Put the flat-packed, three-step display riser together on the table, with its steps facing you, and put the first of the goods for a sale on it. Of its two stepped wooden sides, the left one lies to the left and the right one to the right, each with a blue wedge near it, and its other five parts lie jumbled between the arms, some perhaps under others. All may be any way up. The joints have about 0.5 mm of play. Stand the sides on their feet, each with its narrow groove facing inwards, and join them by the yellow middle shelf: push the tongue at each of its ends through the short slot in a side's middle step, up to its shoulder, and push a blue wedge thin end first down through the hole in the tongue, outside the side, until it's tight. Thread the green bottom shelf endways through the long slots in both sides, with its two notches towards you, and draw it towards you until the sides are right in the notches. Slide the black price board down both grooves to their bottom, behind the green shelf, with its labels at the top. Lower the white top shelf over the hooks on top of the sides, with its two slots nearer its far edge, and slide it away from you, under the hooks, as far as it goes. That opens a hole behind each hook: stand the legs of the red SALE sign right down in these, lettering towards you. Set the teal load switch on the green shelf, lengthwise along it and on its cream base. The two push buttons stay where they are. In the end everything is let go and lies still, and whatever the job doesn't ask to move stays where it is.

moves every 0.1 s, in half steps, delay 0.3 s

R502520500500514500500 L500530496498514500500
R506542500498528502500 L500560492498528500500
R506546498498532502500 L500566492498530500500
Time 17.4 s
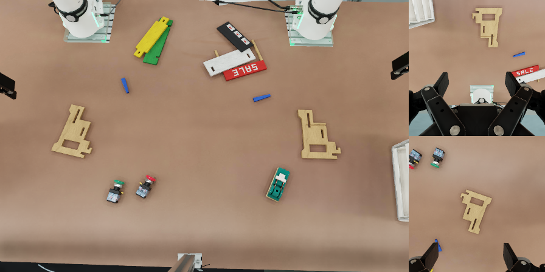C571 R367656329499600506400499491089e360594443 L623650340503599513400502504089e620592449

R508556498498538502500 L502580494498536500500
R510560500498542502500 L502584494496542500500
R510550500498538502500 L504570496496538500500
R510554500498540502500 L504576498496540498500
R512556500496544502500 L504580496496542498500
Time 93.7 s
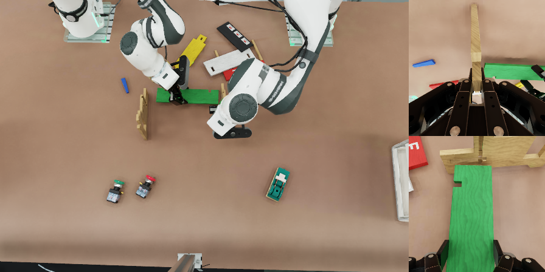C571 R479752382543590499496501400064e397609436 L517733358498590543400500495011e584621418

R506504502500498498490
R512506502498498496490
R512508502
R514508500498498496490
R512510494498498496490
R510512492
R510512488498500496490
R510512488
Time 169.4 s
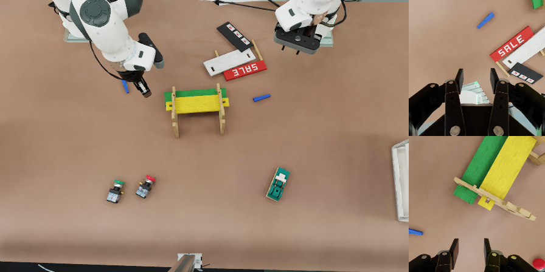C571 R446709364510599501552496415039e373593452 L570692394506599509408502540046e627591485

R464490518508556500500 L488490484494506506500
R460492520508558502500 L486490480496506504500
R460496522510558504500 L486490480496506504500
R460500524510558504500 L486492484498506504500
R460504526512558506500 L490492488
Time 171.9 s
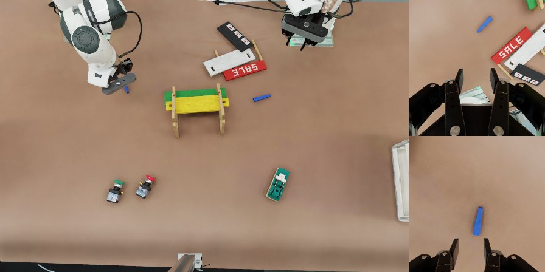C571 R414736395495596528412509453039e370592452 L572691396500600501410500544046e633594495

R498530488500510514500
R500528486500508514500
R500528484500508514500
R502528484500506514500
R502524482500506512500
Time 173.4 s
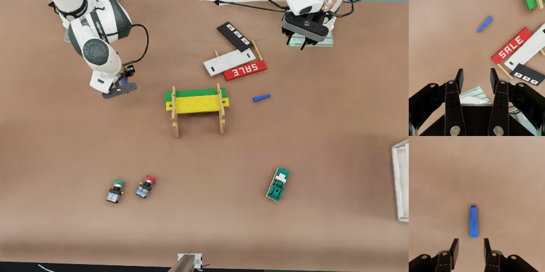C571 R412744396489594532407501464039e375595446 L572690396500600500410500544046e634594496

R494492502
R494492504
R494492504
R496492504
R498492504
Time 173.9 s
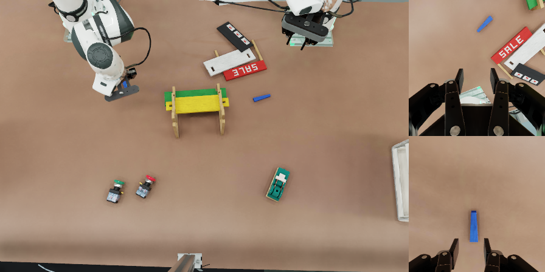C571 R413745395488594532407500464039e376596444 L572690396500600500410500544046e634594496

R498492504
R500492502
R498494502
R498496502
R498500504
R498502504
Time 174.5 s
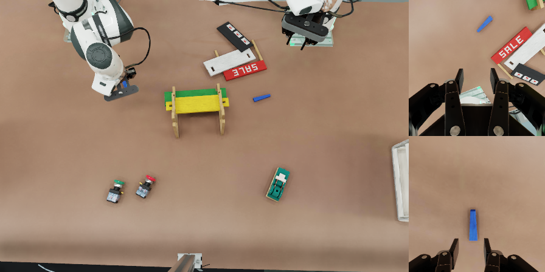C571 R413744395488594532407500464039e376596444 L572690396500600500410500544046e634594496

R498502504
R498502504
R498502504
hold
hold
hold
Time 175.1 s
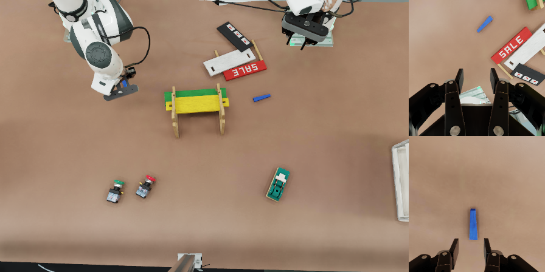C571 R413744395488594533407500464039e376596444 L572690396500600500410500544046e634594496

hold
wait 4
R498526506
R494544514
R492558518
R496550514
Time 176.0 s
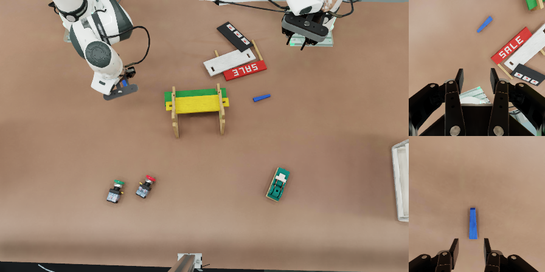C571 R412744396488594532407500464039e375595444 L572690396500600500410500544046e634594496

R498550512
R502548508
R502548506
R504542506
R504538504
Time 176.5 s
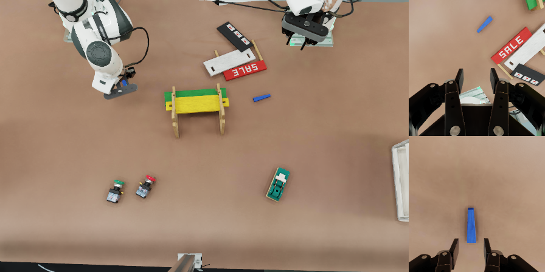C571 R411749399488594531407500464039e376596444 L572690396500600500410500544046e634594496

R504536504
R504534504
R504534504
R504534504
R506530504
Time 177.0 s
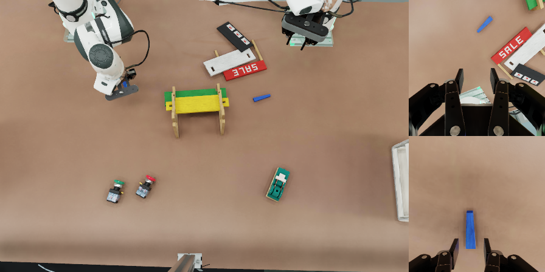C571 R410754400488594531407500464039e378598441 L572690396500600500410500544046e634594496

R506528504
R506524502
R506522502
R506520500
R506518500
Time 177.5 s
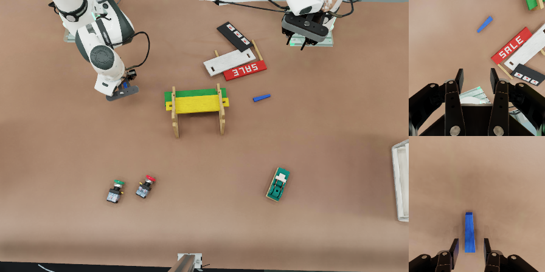C571 R410757401488594531407500464039e379598440 L572690396500600500410500544046e634594496

R506518500
R506518500
R506516500
R508514498
R510508496
R510502494
R508498496
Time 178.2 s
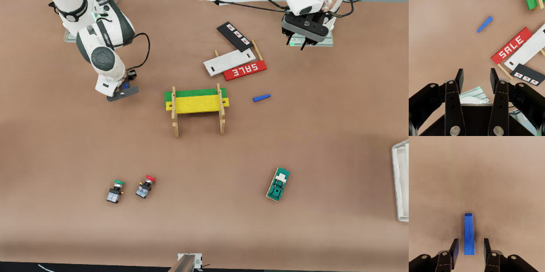C571 R409758401487594531407500463039e380599439 L572690396500600500410500544046e634594496

R504496498
R502494502
R498496504
R498496504
R496496502
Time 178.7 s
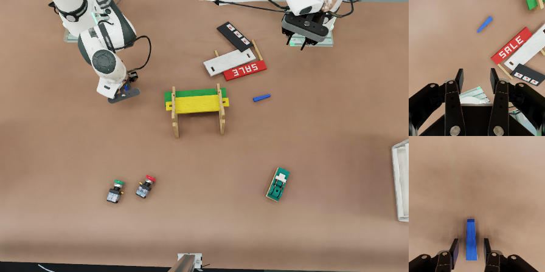C571 R411760400488594532407501464039e381600437 L572690396500600500410500544046e634594496

R496496502
R496496502
R498496500
R498496500
hold
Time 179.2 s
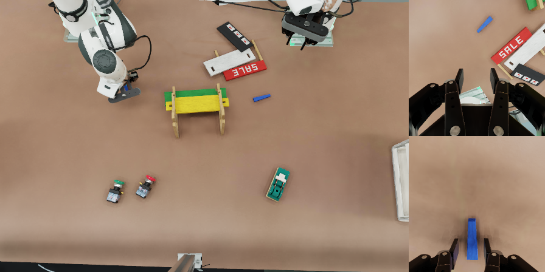C571 R411760401488594532407501464039e381600437 L572690396500600500410500544046e634594496

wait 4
R500496500498500500461
R500496500498500500461
R500496500498500500463
R498498502500500500481
R498500502500500502487
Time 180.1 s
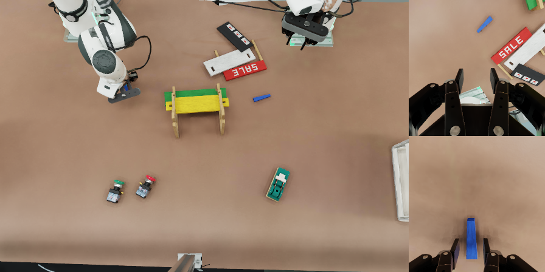C571 R411760401488594532407500464028e381600437 L572690396500600500410500544046e634594496

R496500504500500502487
R496502502500500502487
hold
hold
hold
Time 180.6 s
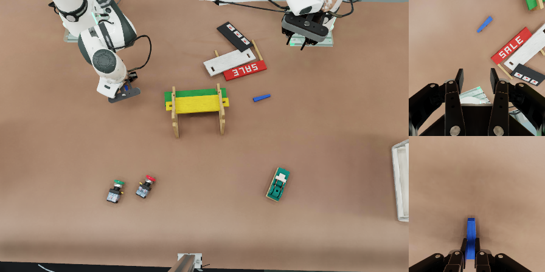C571 R411759401488594532407500464013e381600437 L572690396500600500410500544046e634594496

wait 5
R504462502498502500490
R508424504
R536422514498514500490
R562430523498522500490
R568456529498524498490
R582482539500528496490
R590498543502532496490
R594504543502536496490
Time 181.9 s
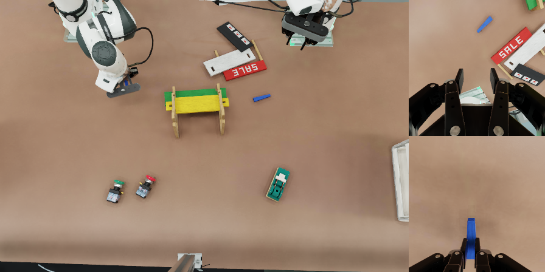C571 R414750402488594532405498470013e378597443 L572690396500600500410500544046e634594496

R602506539500536496490
R606508535500538496490
R608510533500536496490
R610512531502538496490
R614516529502538494490
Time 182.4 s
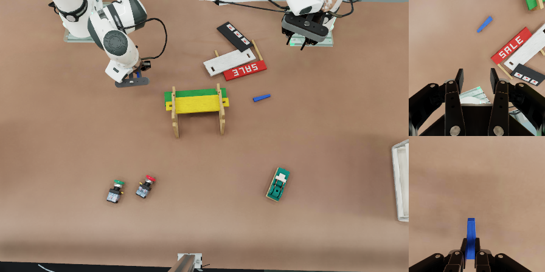C571 R428748410494594533401498488013e380596447 L572690396500600500410500544046e634594496

R614518527502538494490
R616520529502536496490
R618520529502538496490
R618520529504536496490
R618520531504538496490
